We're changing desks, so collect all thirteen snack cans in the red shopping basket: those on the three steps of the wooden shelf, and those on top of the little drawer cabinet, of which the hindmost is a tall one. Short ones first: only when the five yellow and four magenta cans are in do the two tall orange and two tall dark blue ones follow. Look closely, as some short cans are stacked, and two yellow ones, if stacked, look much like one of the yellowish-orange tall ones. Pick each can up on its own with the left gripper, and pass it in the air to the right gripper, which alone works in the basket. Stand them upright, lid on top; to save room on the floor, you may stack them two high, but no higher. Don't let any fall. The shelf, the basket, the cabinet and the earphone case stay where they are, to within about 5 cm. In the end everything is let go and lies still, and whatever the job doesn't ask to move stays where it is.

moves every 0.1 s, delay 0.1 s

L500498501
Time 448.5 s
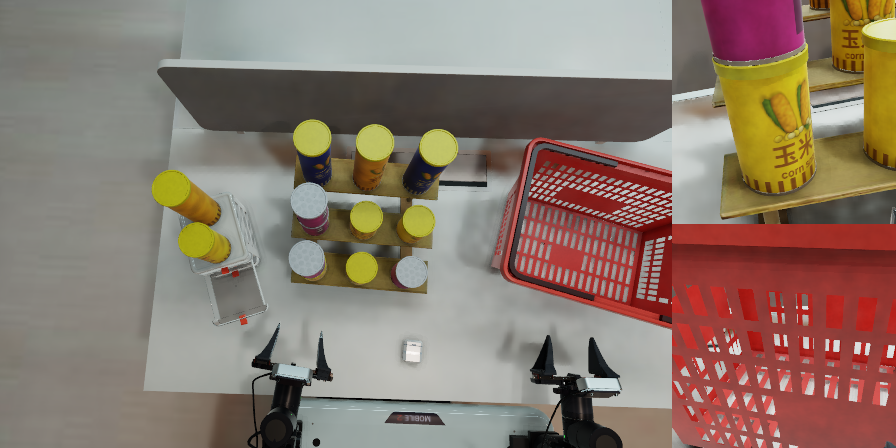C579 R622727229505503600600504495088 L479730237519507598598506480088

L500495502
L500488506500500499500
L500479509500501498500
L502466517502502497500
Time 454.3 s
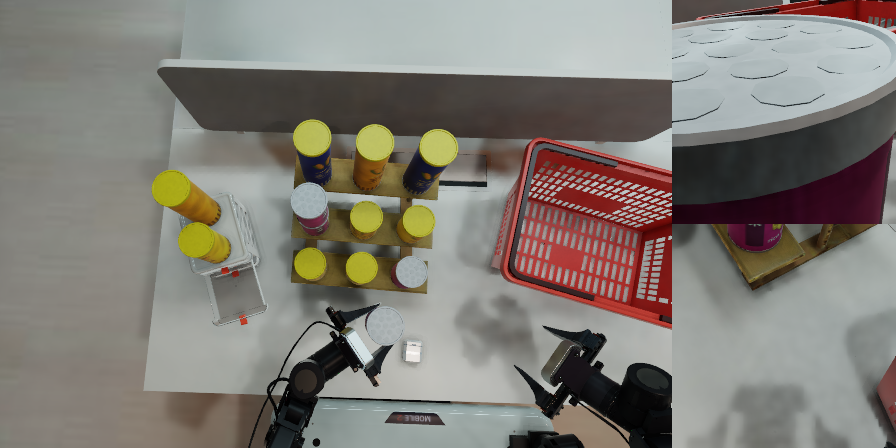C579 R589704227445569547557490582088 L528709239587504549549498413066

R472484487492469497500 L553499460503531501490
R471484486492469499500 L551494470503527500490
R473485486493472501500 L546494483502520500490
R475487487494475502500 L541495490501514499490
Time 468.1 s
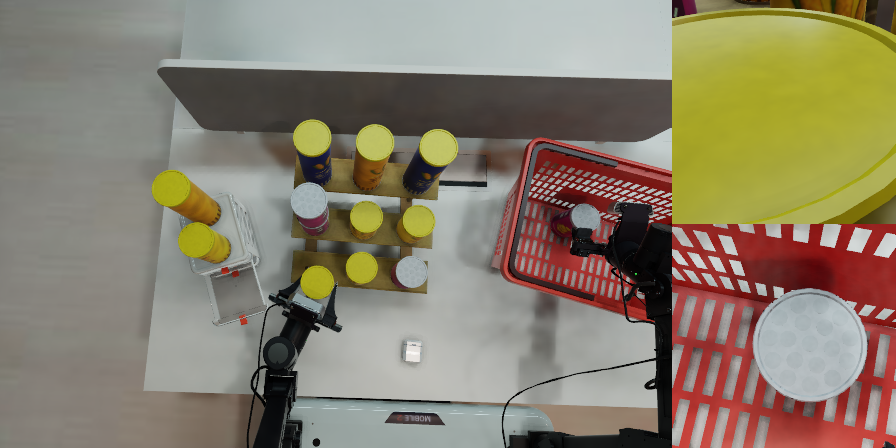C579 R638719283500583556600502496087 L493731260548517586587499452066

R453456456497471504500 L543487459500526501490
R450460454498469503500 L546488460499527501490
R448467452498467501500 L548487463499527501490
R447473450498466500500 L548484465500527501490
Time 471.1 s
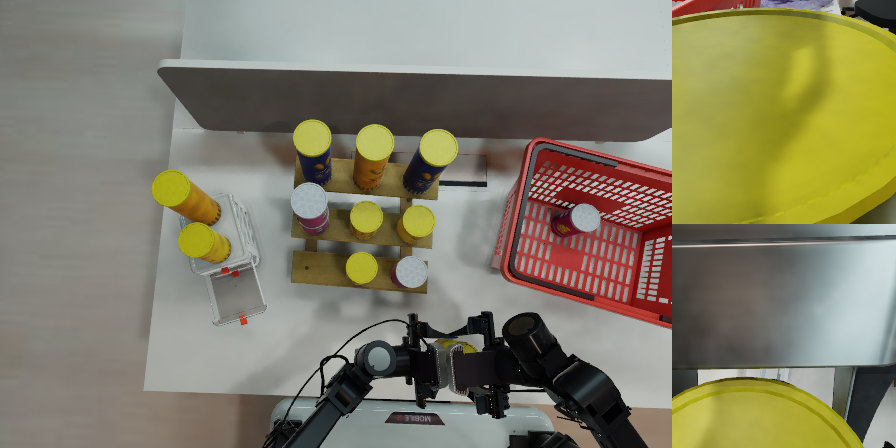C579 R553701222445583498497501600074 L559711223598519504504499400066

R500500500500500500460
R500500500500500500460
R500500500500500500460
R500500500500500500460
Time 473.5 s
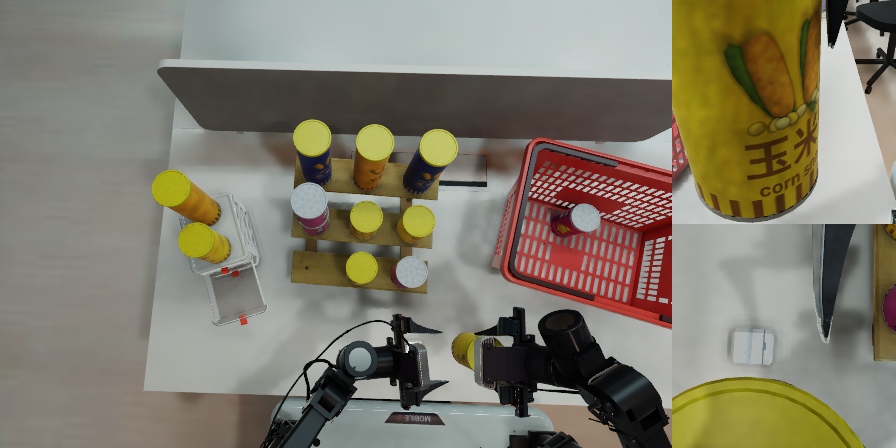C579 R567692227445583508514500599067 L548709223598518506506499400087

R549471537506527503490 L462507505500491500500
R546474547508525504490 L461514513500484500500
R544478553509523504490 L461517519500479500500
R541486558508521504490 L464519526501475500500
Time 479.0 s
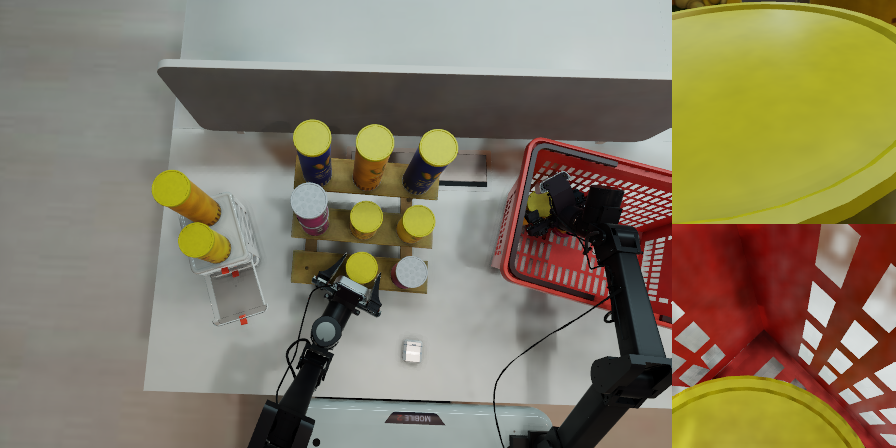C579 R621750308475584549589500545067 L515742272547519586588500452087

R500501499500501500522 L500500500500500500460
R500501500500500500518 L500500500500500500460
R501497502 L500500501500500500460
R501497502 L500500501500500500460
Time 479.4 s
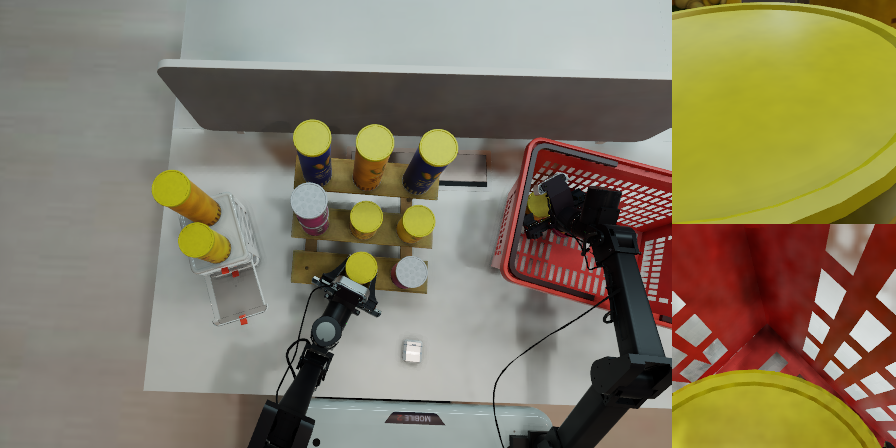C579 R621751307475584548589500545087 L515742272547519586588500452067

R500498501 L500500500500500500460
R500498501
R500498501
hold
R500494499 L500497500
R501489498 L500494499
R502477493 L501488497500502500490
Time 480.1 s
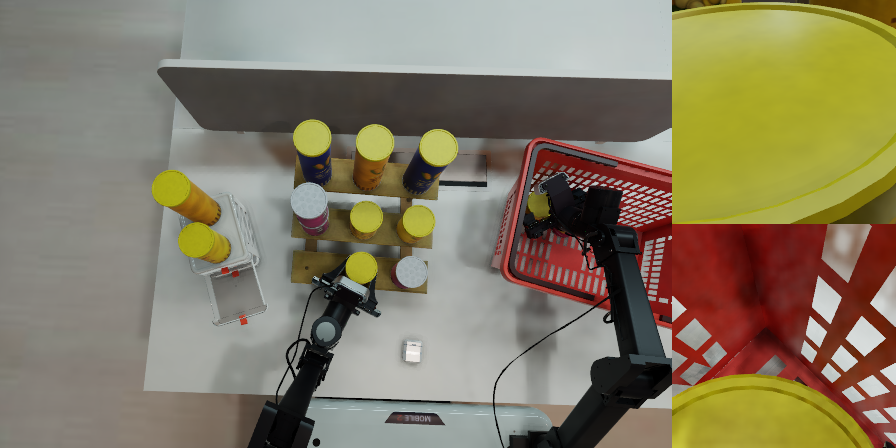C579 R621750307475584549589501545087 L514742271547520586588500452067

R503466488501499501500 L502484494501503499490
R503454482502497501500 L506483486500507500490
R503448478503495501500 L510483479500511500490
R496444468502492502500 L517484468499517501490
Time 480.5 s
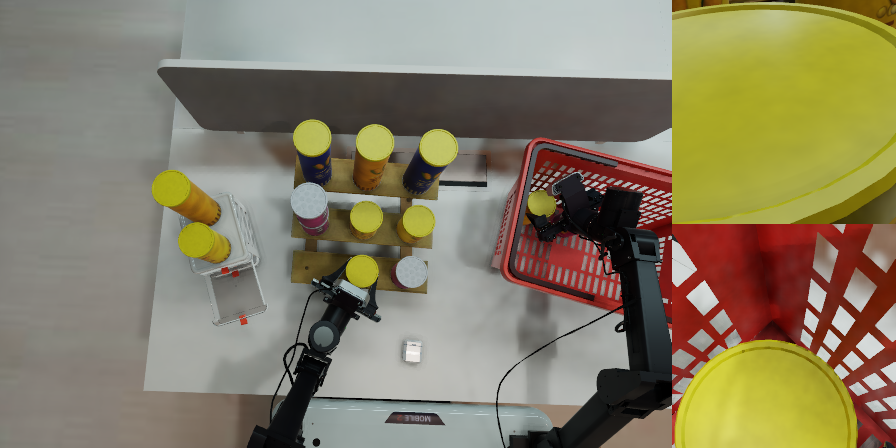C579 R623737303474583550589500546087 L515736268551519584585499448067

R489441460502490502500 L522484460499521501490
R478444453501487503500 L528482453500526501490
R472448450500486504500 L531482449500529501490
R466456445499483503500 L534481447501530501490
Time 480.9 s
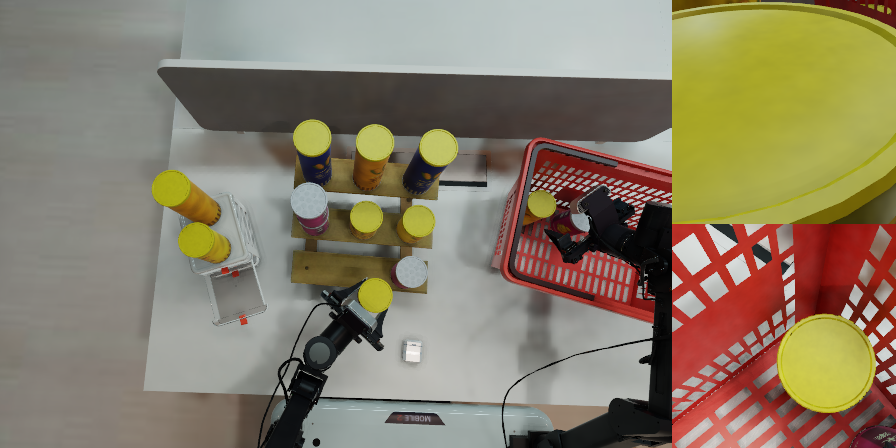C579 R619714289466580549583501556087 L523728253572518568569499427067

R463463443498482502500 L534482447501530501490
R460472440498479500500 L534480451501530501490
R459479437497478498500 L534479453501530501490
R458487435497475497500 L534482461501526501490
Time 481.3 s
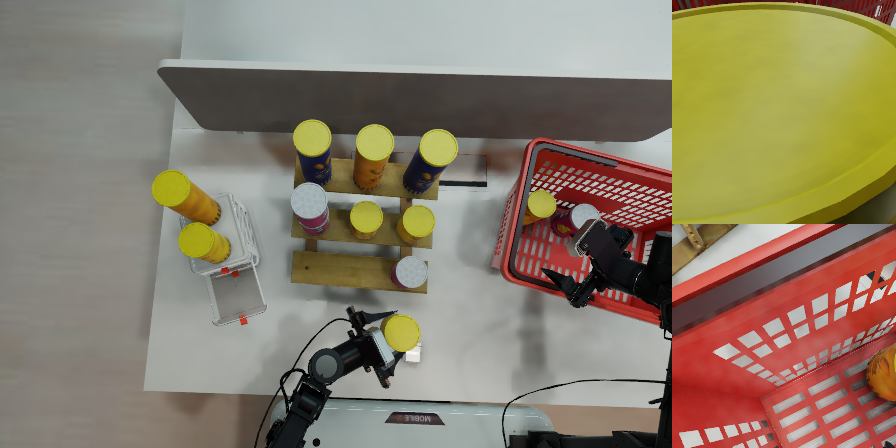C579 R605700269454580540568502574087 L536720235591518537538499407067

R457492434497474496500 L533483467501523500490
R455497435498472496500 L533486479500518500490
R455500436498472495500 L533487486499515501490
R453504441498471495500 L530492493499510501490
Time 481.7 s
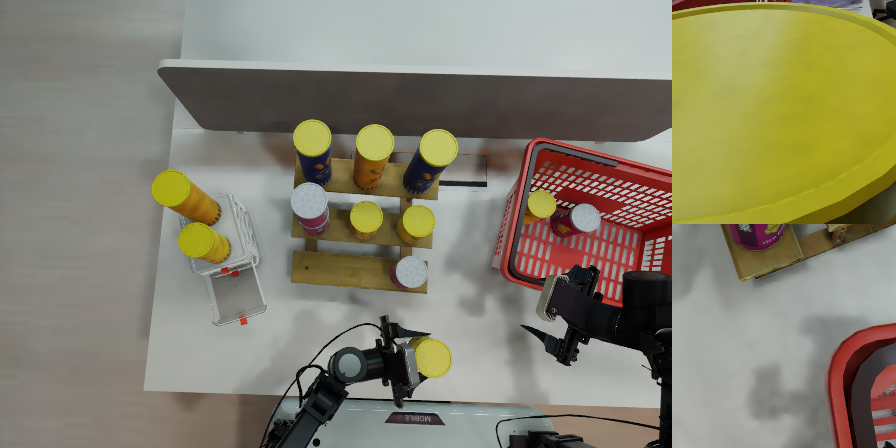C579 R584695242447583519534501594087 L550713224598518510510499400067

R451507446498472495500 L526496495500507501490
R451510458499477496500 L518500498500504500490
R452511468499482497500 L513499500
R458512482500490499500 L507498501
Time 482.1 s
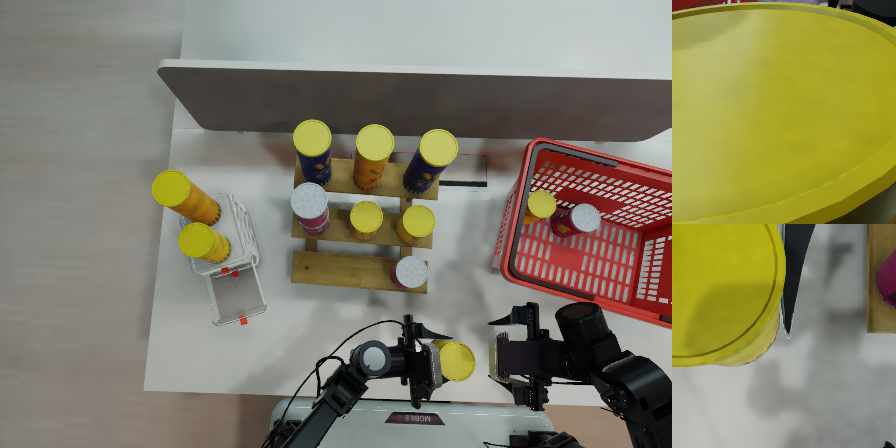C579 R564697224447585500501500600087 L557714222598520503504498400067

R463514491499496499500 L503495501
R474512499 L501495501
R482510501 L501496501
R492506501 L501496501
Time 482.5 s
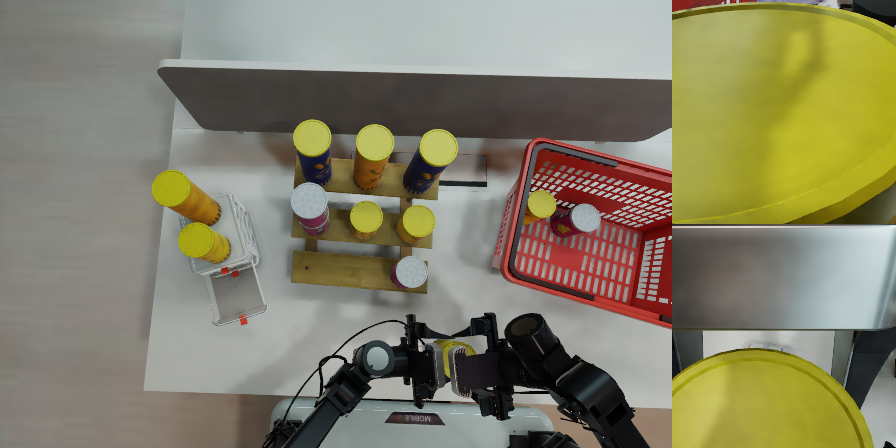C579 R553701222447585498497501600087 L558714222598520503504498400067

R497504500 L501496501
R500504501 L501497500
R501504501
R501503500
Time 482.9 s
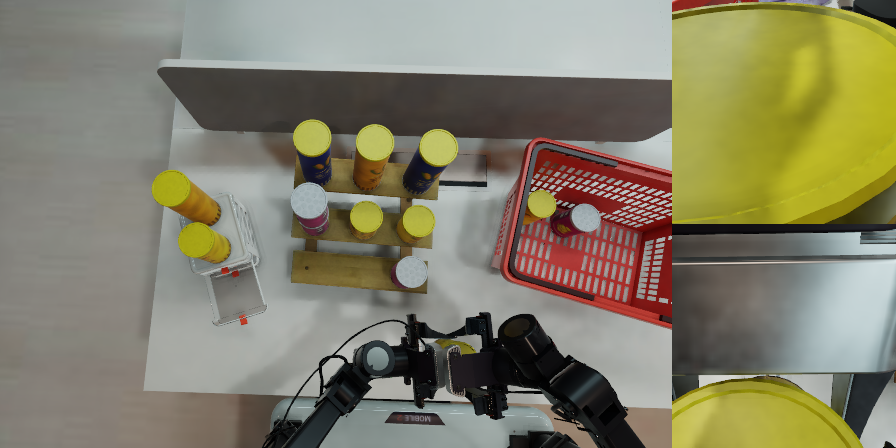C579 R552701222447585498497501600087 L558713223598519503504499400067

R501503500
R500503500
hold
hold
hold
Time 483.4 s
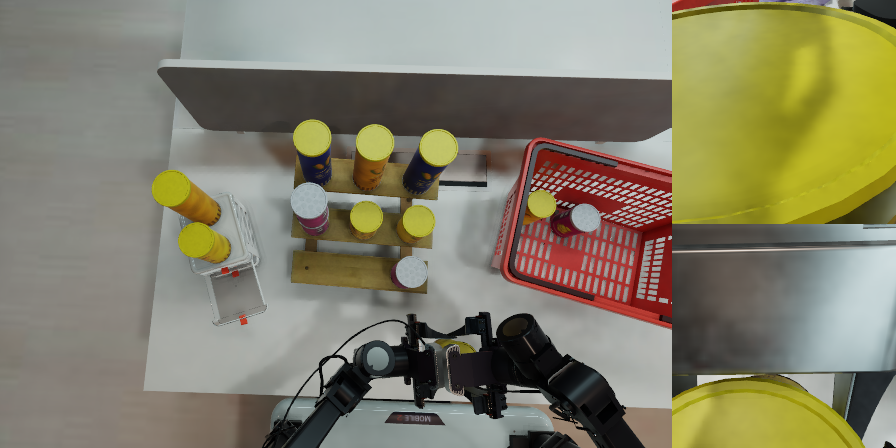C579 R552702222448585498498501600087 L558713223598519503504499400067

hold
R500500500500500500460
R500500500500500500460
R500500500500500500460
R500500500500500500460
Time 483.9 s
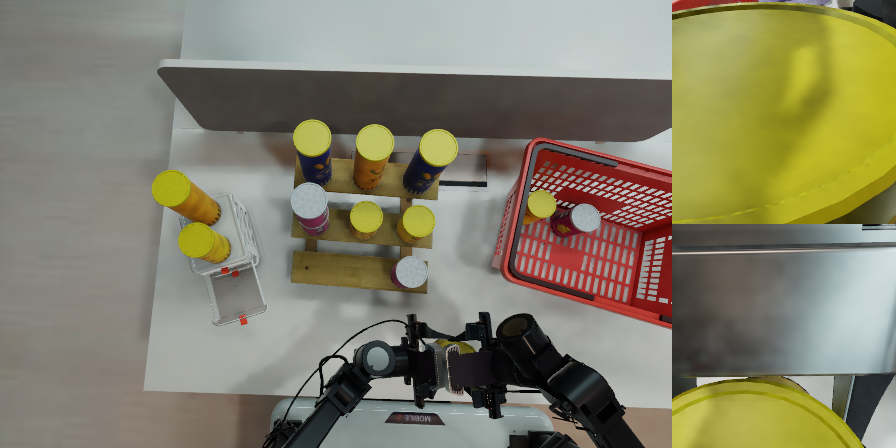C579 R552702222448585498498501600067 L558713223598519503504499400067

R500500500500500500460
R500500500500500500460
hold
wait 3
L500500500500500500522
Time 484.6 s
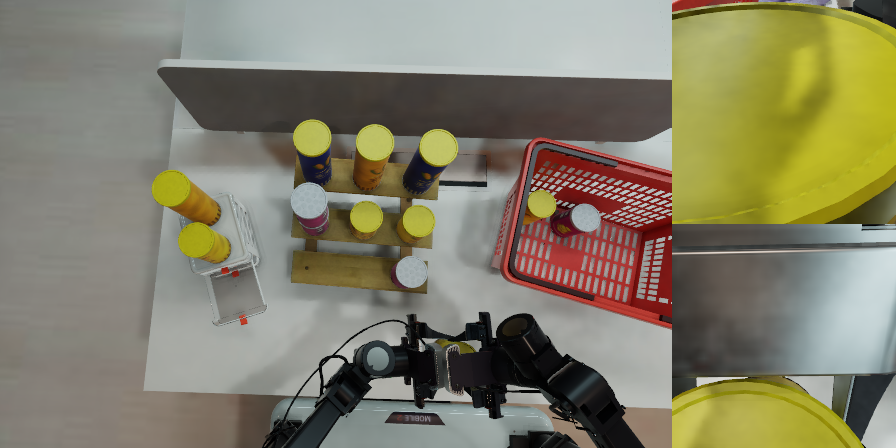C579 R552702222448585498498501600067 L558713223598519503504499400067

L500500500500500500522
L500500500500500500518
L499503500
L499503500
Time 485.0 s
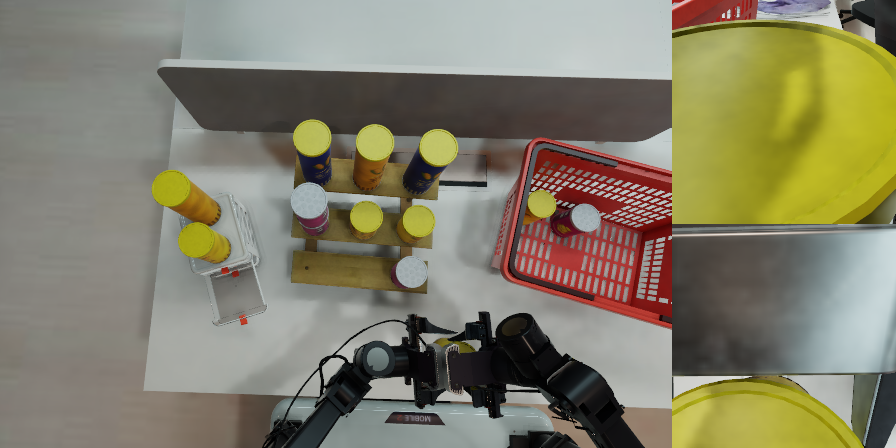C579 R552702222448586498498501600067 L559712223598518503503500400087

L499503500
L499503500
L500502500
L500502501
R505496500 L496501501
R509493500 L493499501
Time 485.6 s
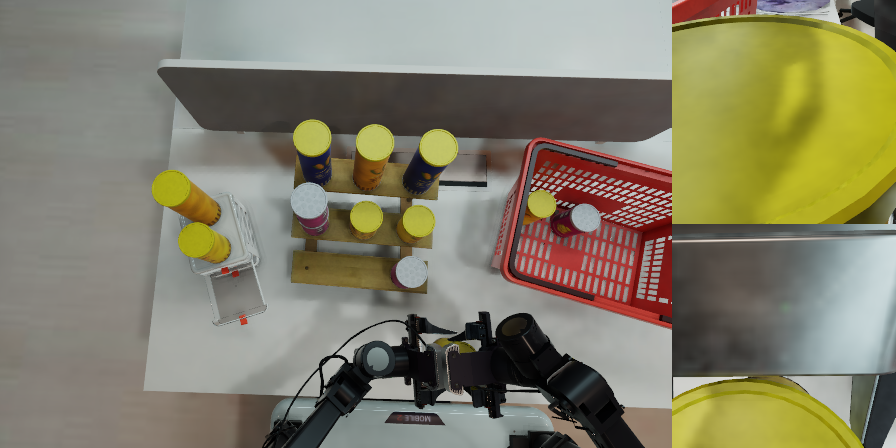C579 R553702222448586498498501600067 L558712222598518503503499400087

R520488503500504500490 L484497500
R529484505501507500490 L476496499
R542478510502515501490 L469497499500500500500
R549475514502521501490 L465498499501499500500
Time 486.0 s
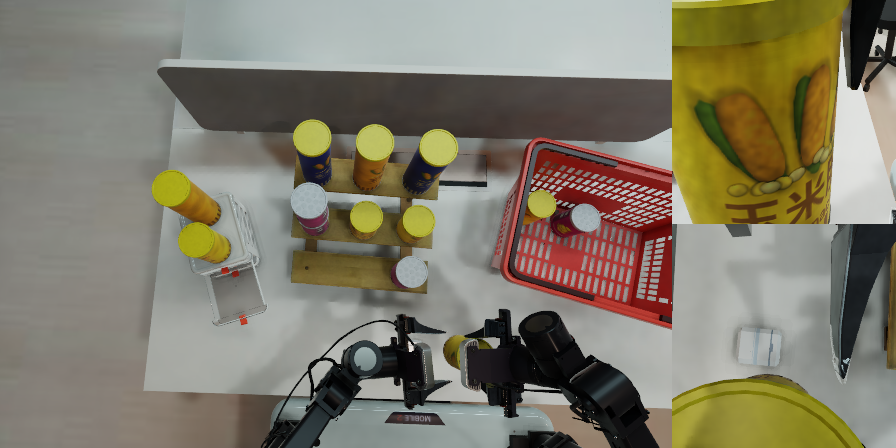C579 R563697225448585504509500600067 L550711223598518505505498400087

R556473523503528501490 L466504504501495499500
R560473530504532501490 L469509508501492499500
R562476537506532501490 L474516519502486498500
R561478540508531502490 L476519526503482497500
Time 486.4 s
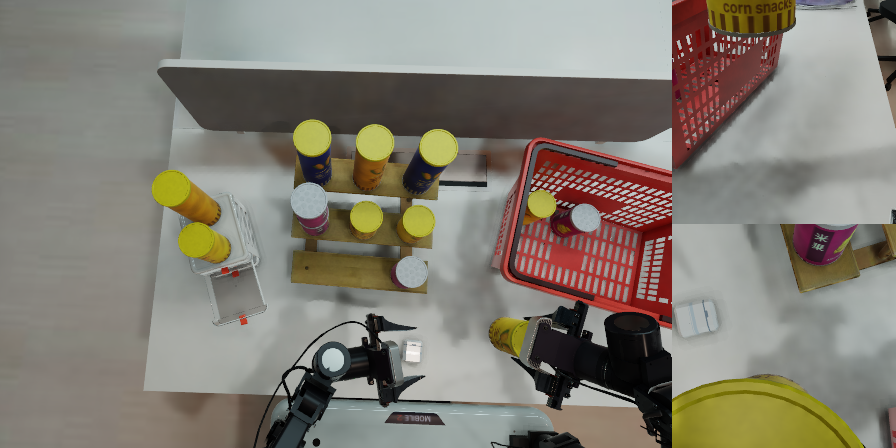C579 R585686236452583530546495588067 L537715227597517516516499401087

R560482543508530502490 L480523535503477497500
R560486546507530502490 L483524539503474497500
R561495547505528501490 L485525541503473497500
R562502546504527500490 L486523540503474497500
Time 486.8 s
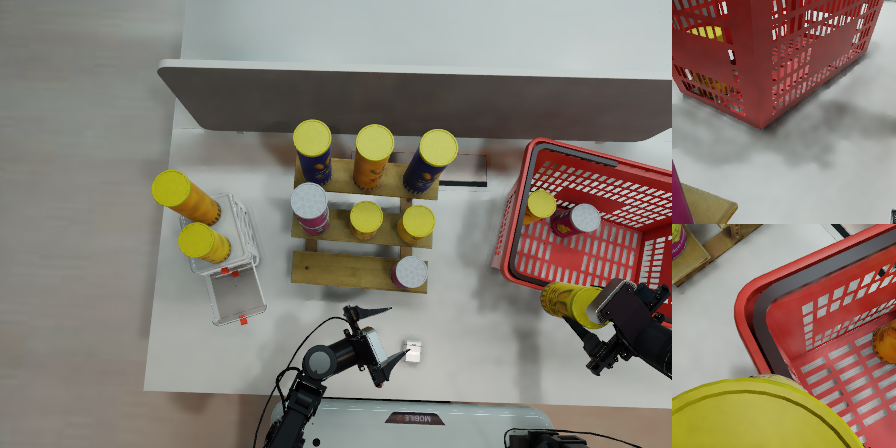C579 R608681252466578552576490564067 L531727240588516545545499411087

R557510541502524500490 L489519536503477497500
R552514537501522500490 L491516533503479497500
R551525535499521500490 L497511527503485497500
R555533535497522500490 L501507523503489497500
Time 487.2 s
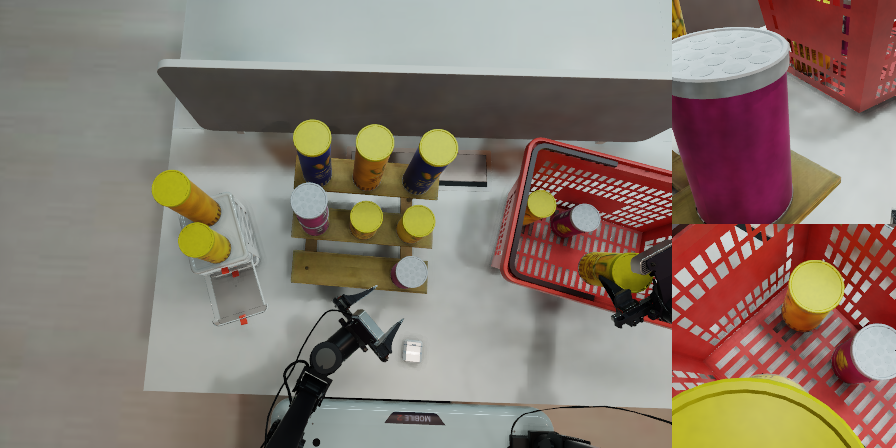C579 R626686264480578559590491542067 L528735250575515564565499424087

R556541533496523500490 L504501516503494498500
R555545531496523500490 L504498511503497498500
R552548529496522500490 L503497506
R552550527497521500490 L501497503
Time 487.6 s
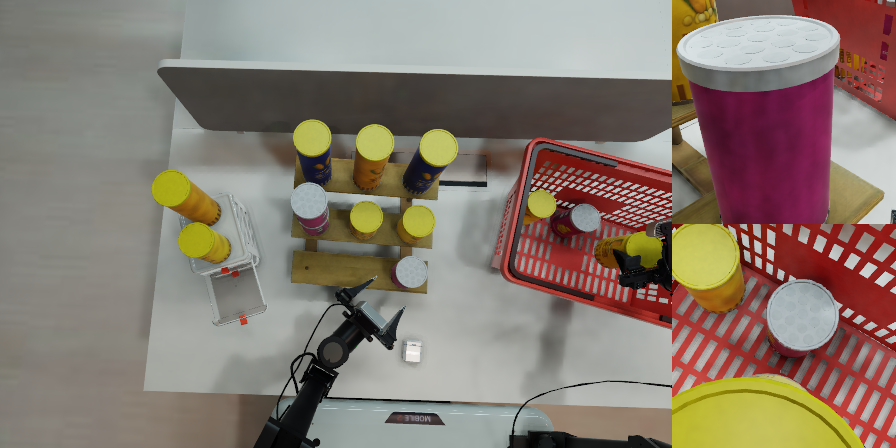C579 R648706277497584555599495513067 L530738255571513569569499428087

R549553526498521500490 L500496502
R548554526499521500490 L500497502
R544552526501520501490 L500497502
R541551526502519501490 L500497502
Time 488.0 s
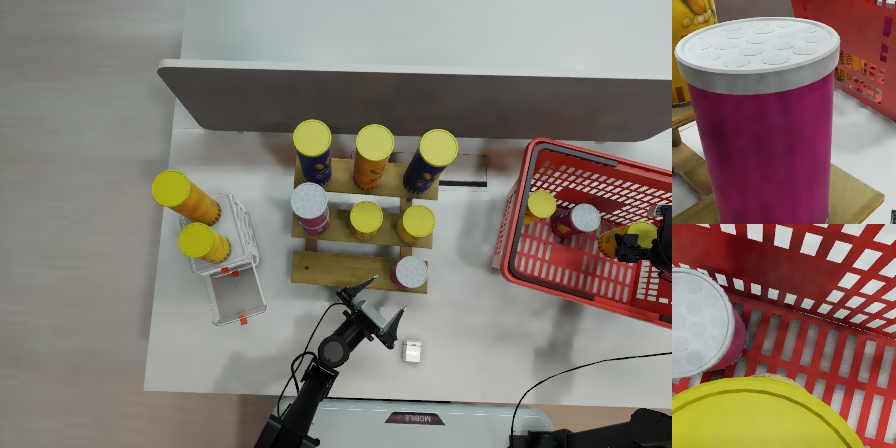C579 R665729285507586550599498488067 L530737256571512569569500428087

R534543522503516501490
R526536517503514500490
R518523511503509499490
R512514507502505499490
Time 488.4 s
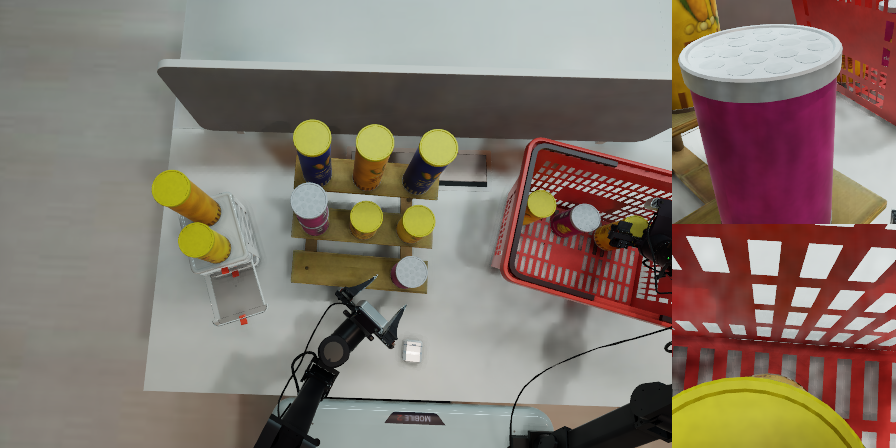C579 R673745291513586549596501472067 L530737256571511569570500428087

R508504503502503498490
R506500501
R505498501
R505495502
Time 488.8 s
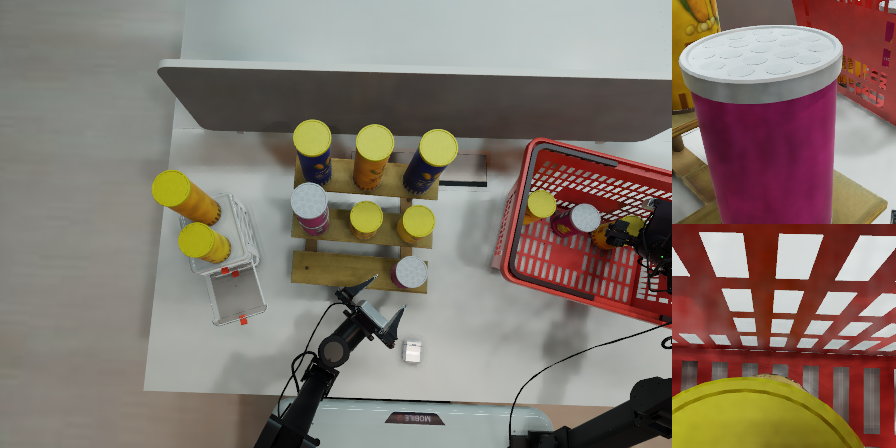C579 R674748291514586549596501471067 L530737256571511569570500428087

R505495501
R505496501
R504496501
R502497501
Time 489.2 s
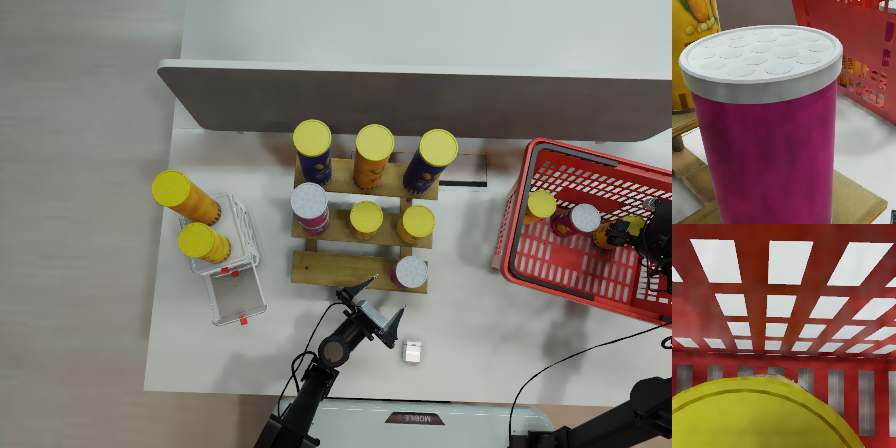C579 R675748292515586549595500470067 L530737256571511569570500428087

R501497500
R501497500
R501498500
hold
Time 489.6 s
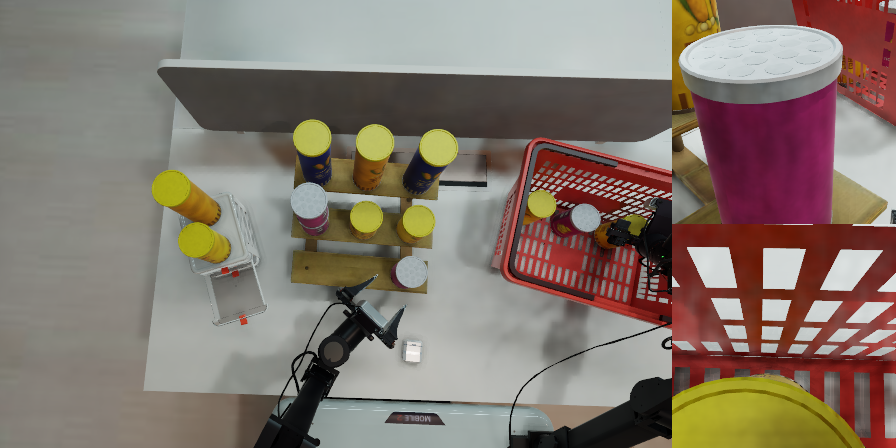C579 R675747292516585550595500470067 L530737256571511569570500428087

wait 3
R500502500 L503502503
R500504500 L506503506
R500507500 L514506513
R499510499 L522508519
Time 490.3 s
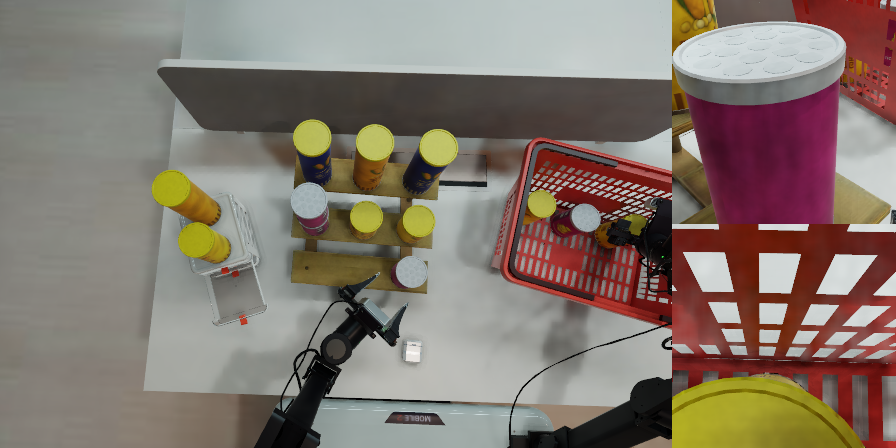C579 R675748292516585550595500470067 L533738259571511569570500428087

R500510499 L524511523
R500509500 L524510524
R500506500 L517507518
R499505500 L511505511
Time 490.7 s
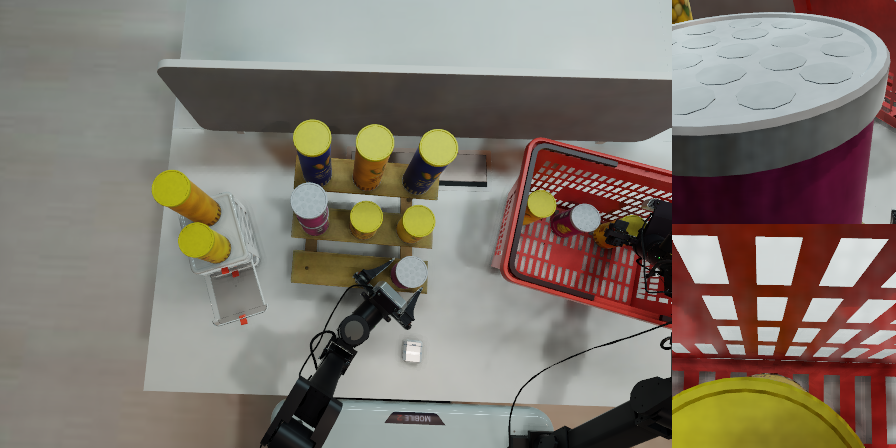C579 R675749292516585551595500470067 L541742266571512569570500428087

R499505499 L504502504
R499505499
R499505499
R499505499
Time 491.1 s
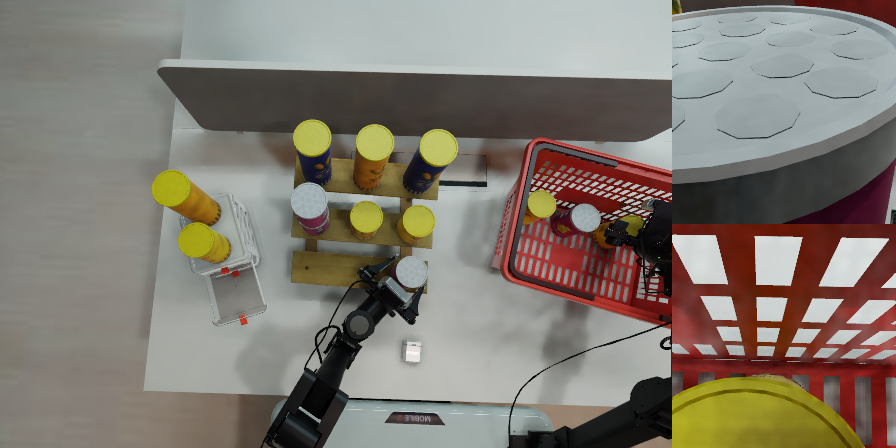C579 R675750292516585550595500470067 L543743268571512569570500428087

R499504499
R499503500
R500503500
R500502500
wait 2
R500501500499500501522 L500500500499500500460
R500501500499500501522 L500500500499500500460
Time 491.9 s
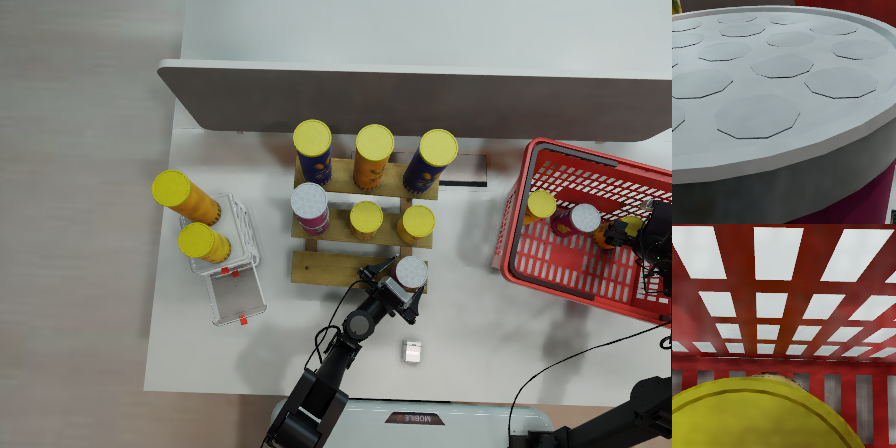C579 R675750292516585550595500470070 L543743268571511569570500428074

R499501499499500501518 L500501500499500501460
R499500498 L500501500500500501460
L500501500500500501460
L500501500500500500460
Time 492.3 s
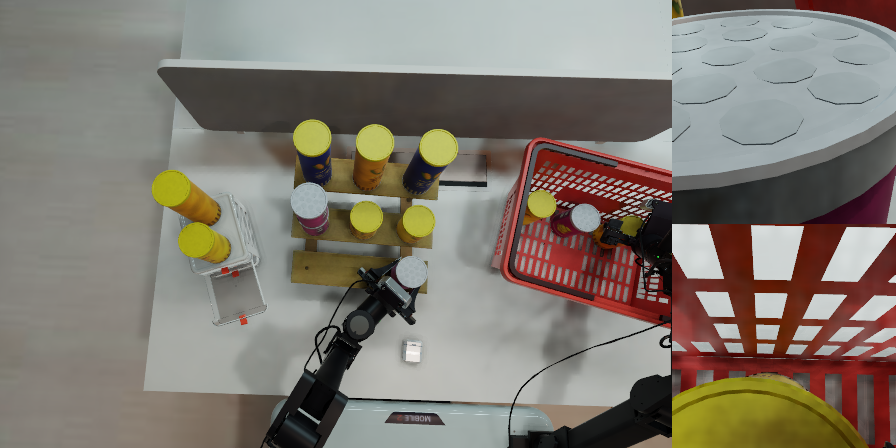C579 R675750292516585550595500470087 L543743268571512569570499428066

hold
hold
hold
R500494499 L500497500
R499490498 L499494499
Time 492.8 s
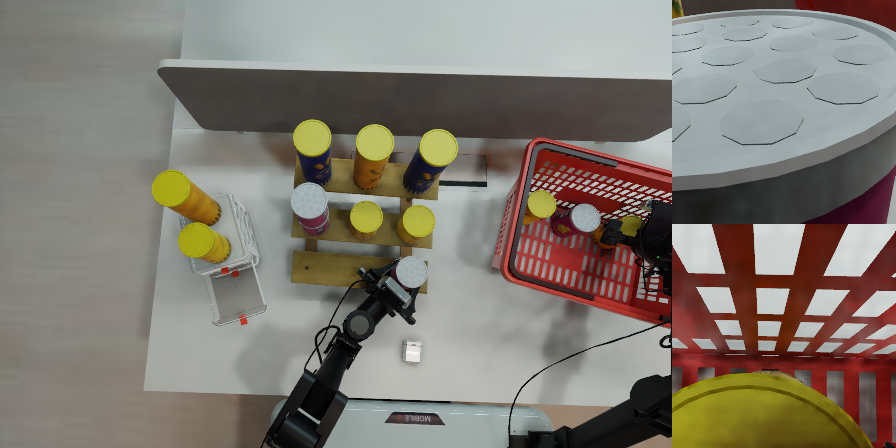C579 R675750291515586549595500470087 L543743268571512569570499428066

R497478492501498500500 L499489496
R495468488501497500500 L498483494501502500490
R491460481500494500500 L497479486501506500490
R486459476499491500500 L496479479500509500490
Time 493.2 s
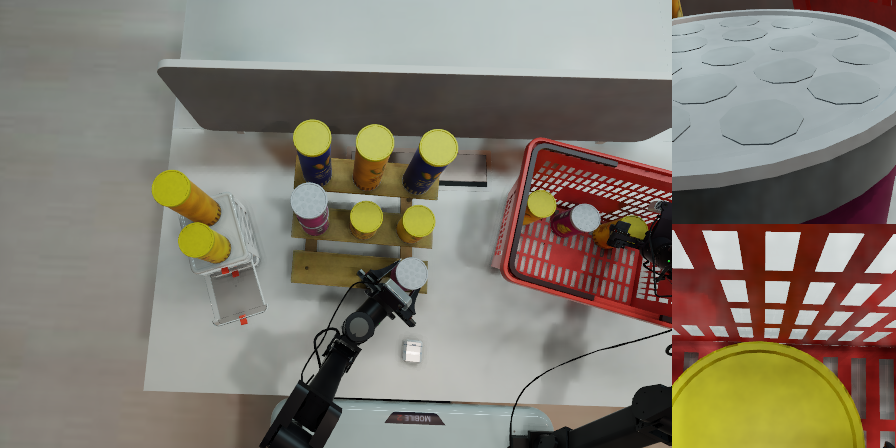C579 R674740288514585550596501472087 L542738266572513568569499427066

R476454470499486500500 L497477468500513500490
R468449467500483501500 L497476461501516499490
R457451467499480502500 L497475454501519499490
R451456468499478503500 L497475450501521499490
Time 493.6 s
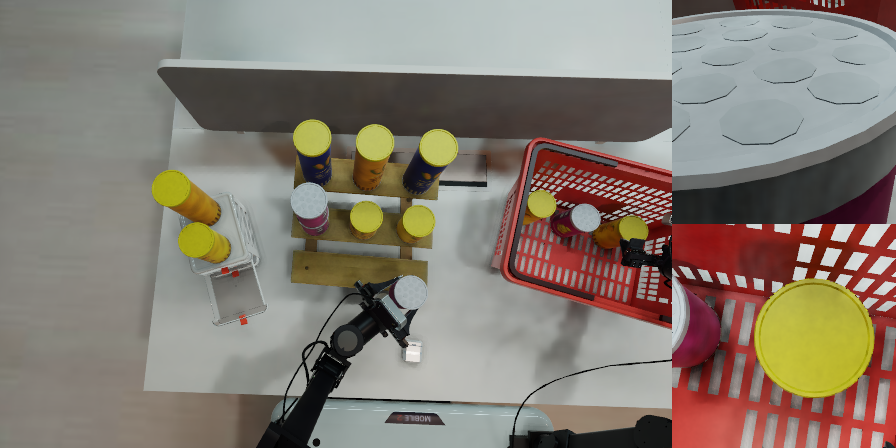C579 R663720276503585553599503490087 L540729252583512554555498416066

R445462468498476503500 L500475447502523499490
R442464468499474503500 L502476446502524499490
R440469467499473502500 L508479452502523500490
R439474466499472501500 L512481457501521501490
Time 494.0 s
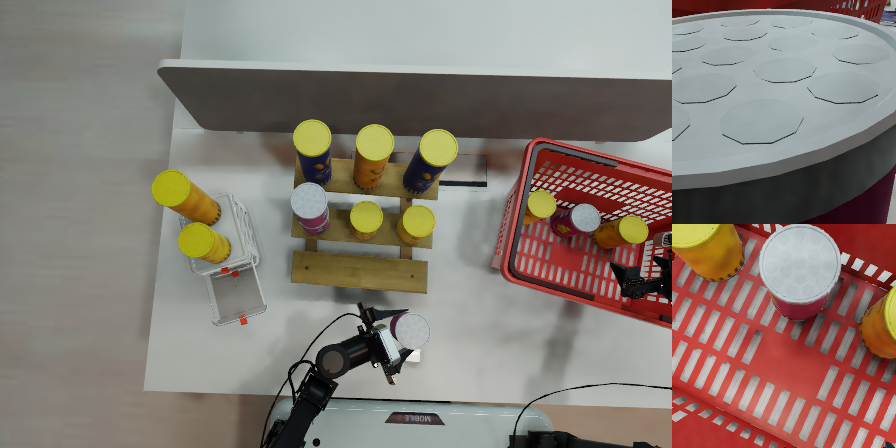C579 R645707267487585551599506516087 L540720235594510532533500405066

R437480464499470500500 L517484468500518502490
R437485462499469499500 L520484477500515502490
R436490461499467498500 L524488487500512502490
R436494460499466498500 L528490493499510503490
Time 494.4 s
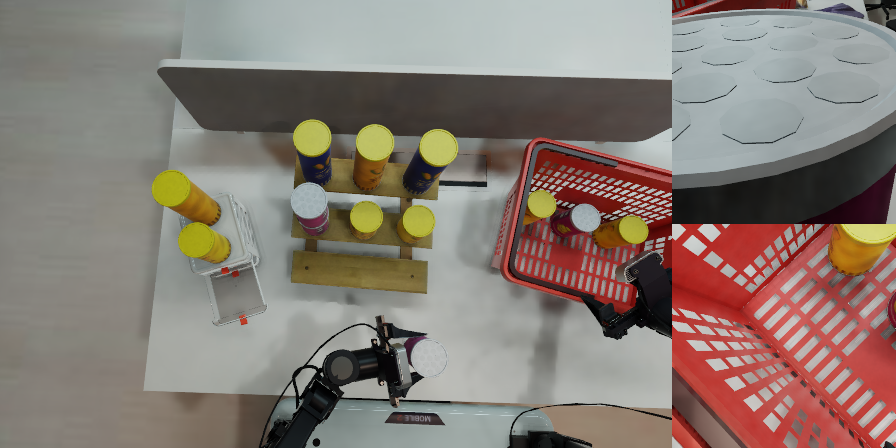C579 R618697252468585541583504555087 L548714224599512510510500401066

R437497461499466498500 L526493497499507502490
R439499461500465498500 L523495499500504501490
R440501462500465499500 L516498501
R440503463500465500500 L512498501
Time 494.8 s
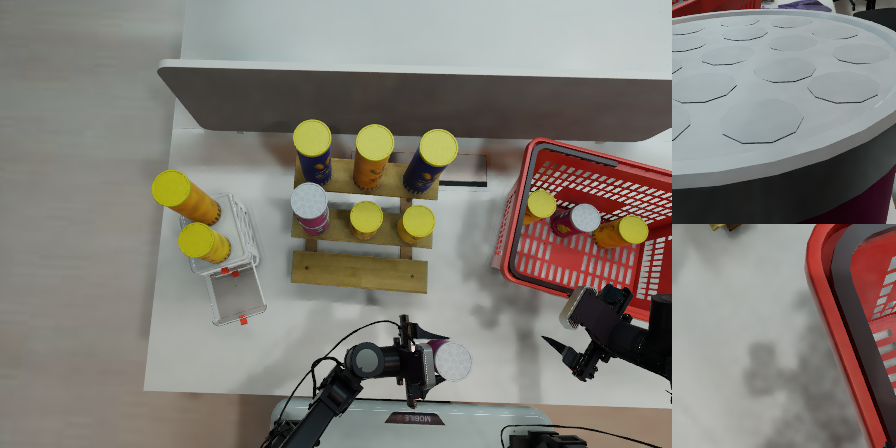C579 R597696240457586527556502583087 L556713222599515503504498400066

R437505465500466501500 L506496501
R436505467500466501500 L503494501
R439507474501472501500 L501493502
R442510479500477501500 L501494501
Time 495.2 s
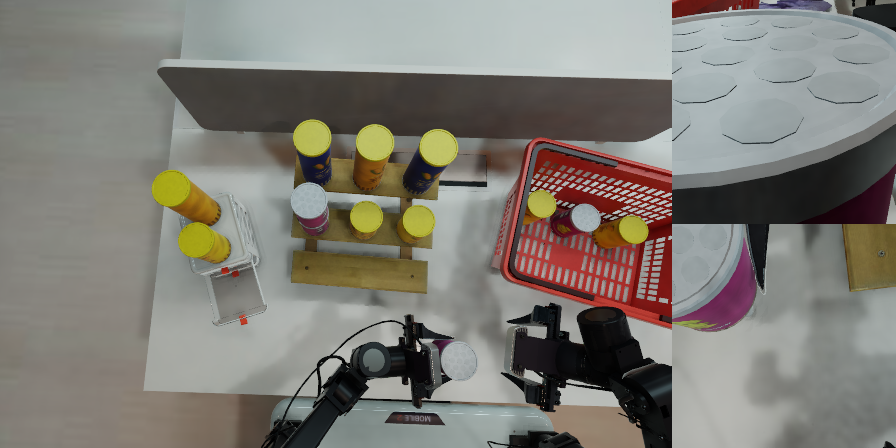C579 R573697227449586507516501599087 L558714222599516504504498400066

R451511488500486501500 L501494501
R459513494500493501500 L501494501
R473510499 L501495501
R482508500 L500497500
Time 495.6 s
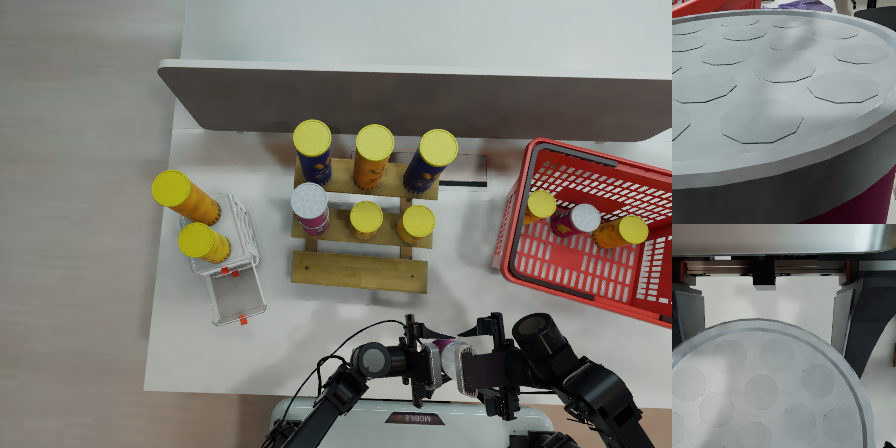C579 R556700222447585498497501600087 L558713223599515504504499400066

R492506501
R496504501
R499504501
R499503501
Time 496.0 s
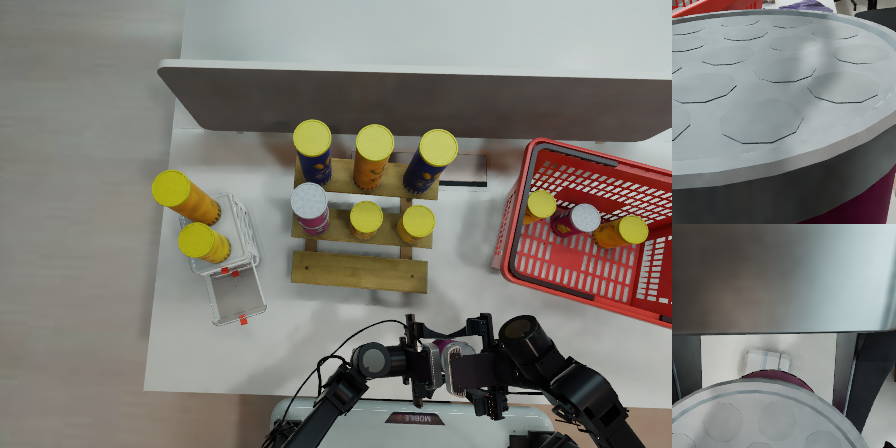C579 R552701222447585498498501600087 L558713223599515504504499400066

R499503501
R499503501
R499502500
hold
hold
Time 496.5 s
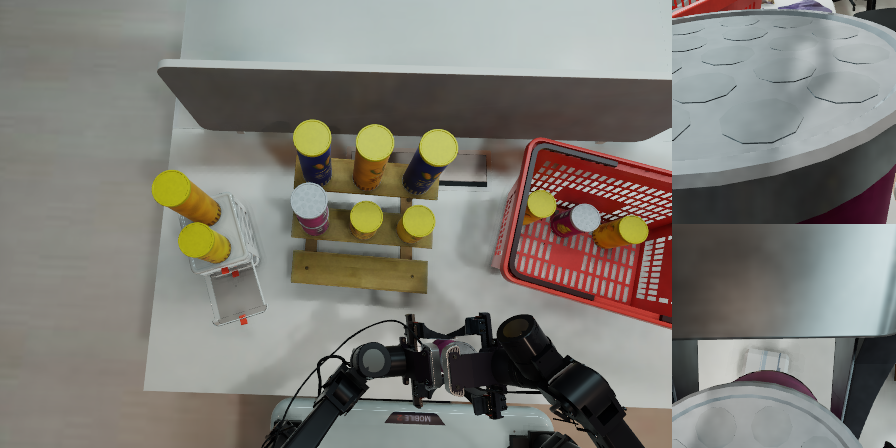C579 R552702222447585498498501600087 L558713223599515504504499400066

hold
hold
R500501500500500500460
R500500500500500500460
R500500500500500500460
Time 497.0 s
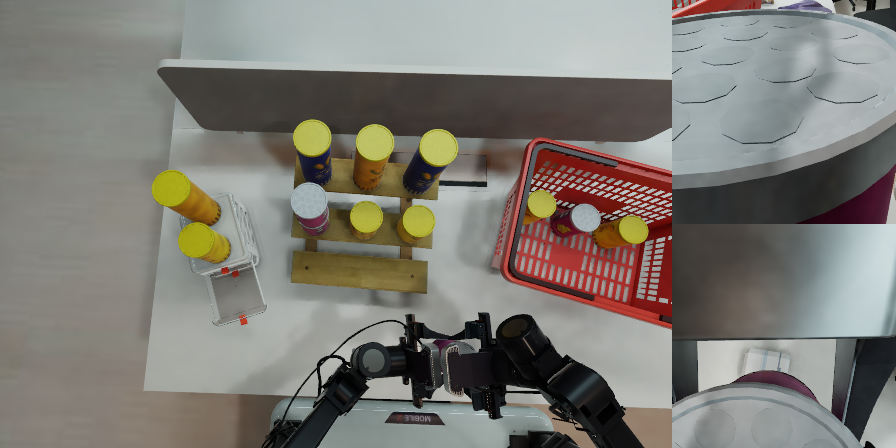C579 R552702222448585498498501600067 L558712223599515503504499400066

R500500500500500500460
R500499500500500500460
R500499500500500500460
hold
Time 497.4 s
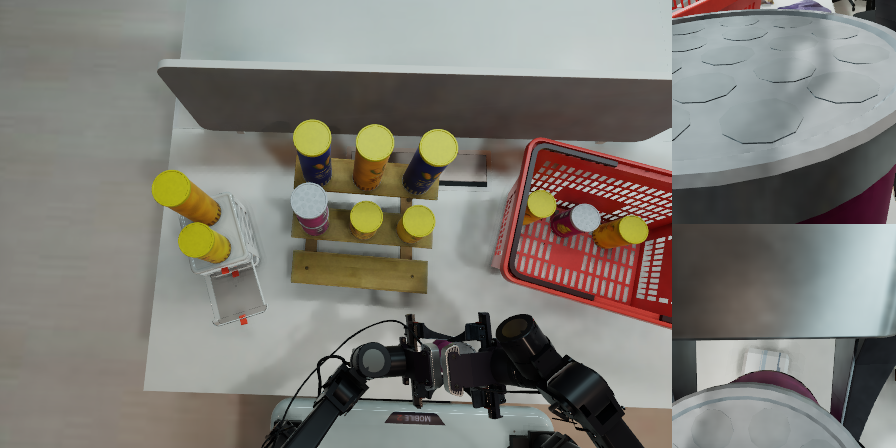C579 R552702222448585498498501600067 L558712223599515503504499400066

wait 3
L500501500499500500522
L501501500499500500522
L501501500500500500518
L500502500
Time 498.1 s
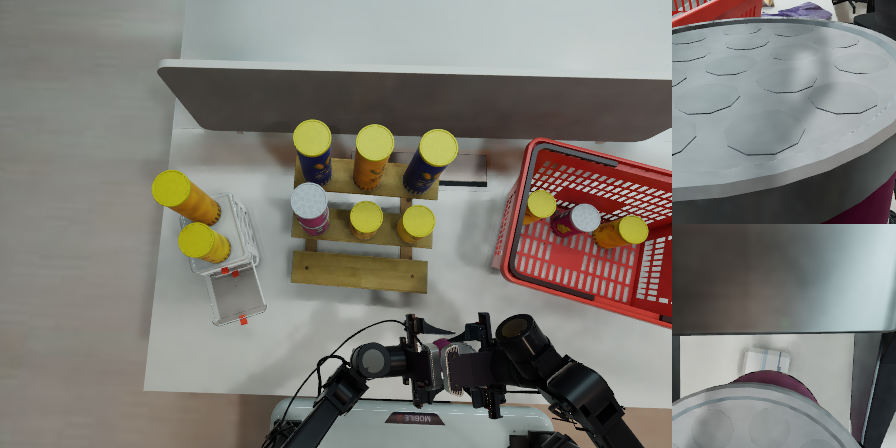C579 R552702222448585498498501600067 L558712223599514504504500400087

L500503500
L500503500
L500502500
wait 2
R504498500 L497501500
R509495501 L494500500
R519489503500504500490 L485499499
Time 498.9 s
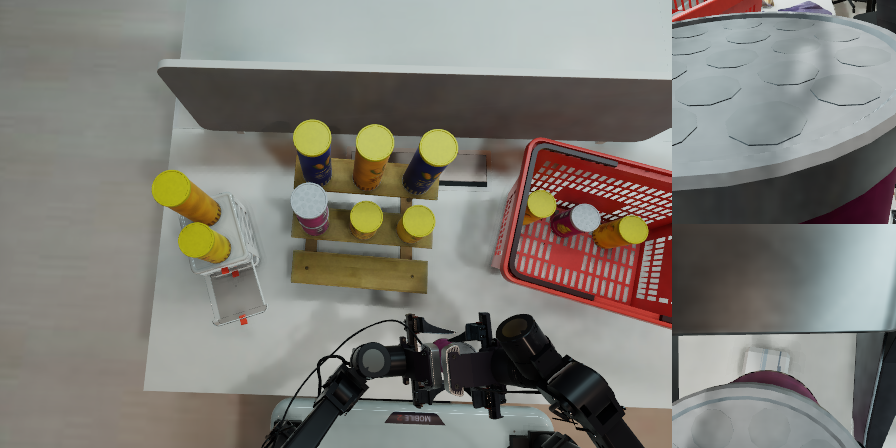C579 R553702223448586498499501600067 L557712223599514503503499400087

R526484505500507499490 L478497499
R536479511501514499490 L470496500500499500500
R543478516501521498490 L466496501500498500500
R547476526503528499490 L461496506500494500500
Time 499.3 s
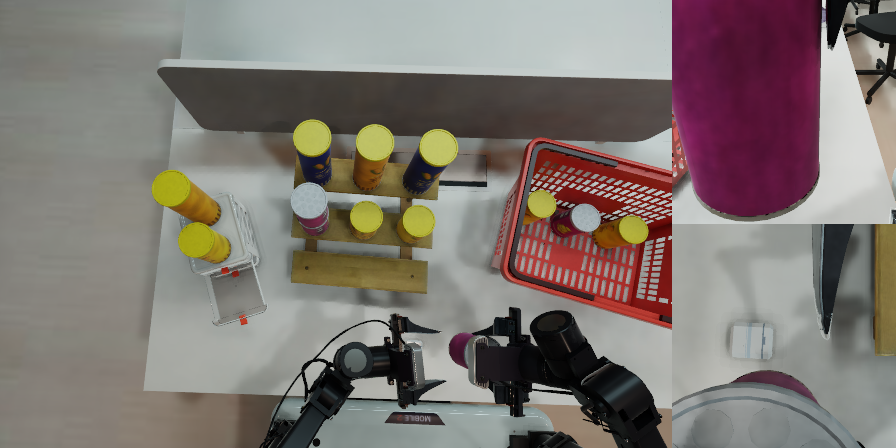C579 R564695226449586506512500599067 L548710224599514505505499400087

R548474533505531501490 L459495511500490500500
R546475542507532502490 L456495521500483499500
R545476547508532503490 L455494527501478499500
R544482553509532504490 L457494533500475499500
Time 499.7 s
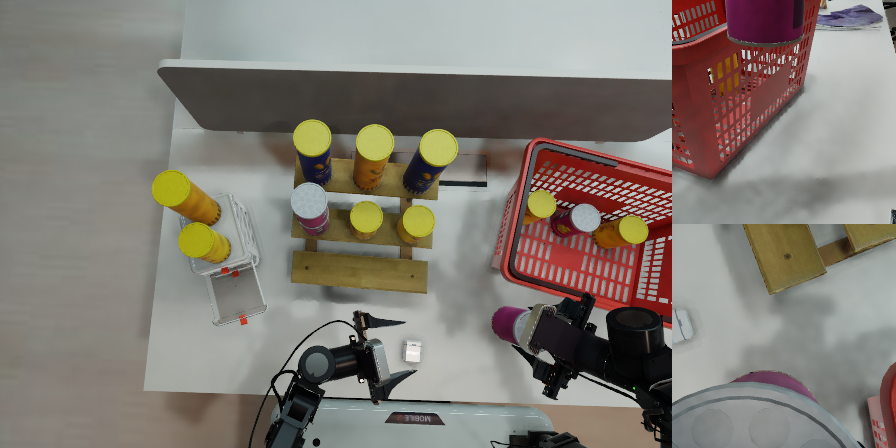C579 R584684242457583536554492584067 L530707231596512526526501404087

R545486557510532504490 L459494537500474499500
R544495556508531503490 L460495539500473499500
R542502554506529502490 L461493540501473499500
R537515546502526502490 L461492540501472499500
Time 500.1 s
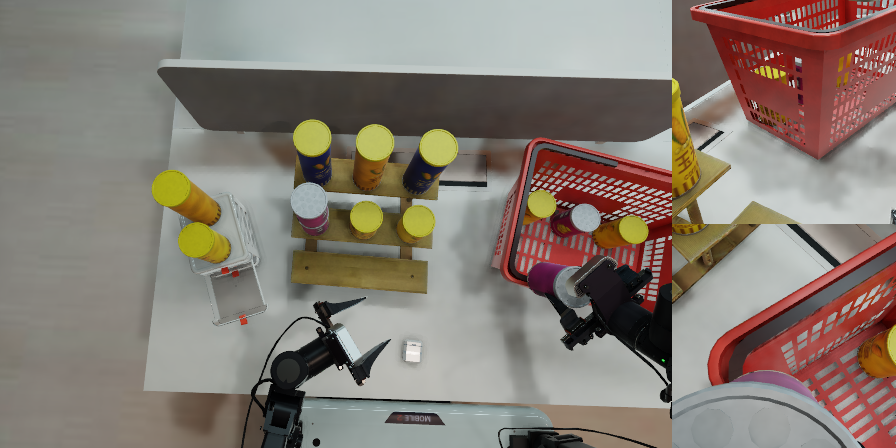C579 R601682262473578557582488555067 L515705245582511556556502417087

R534524541500525502490 L460491541501472498500
R533537536497526502490 L459489542502472498500
R534547534495527502490 L458488542502472498500
R533556528493527502490 L459488542503473497500
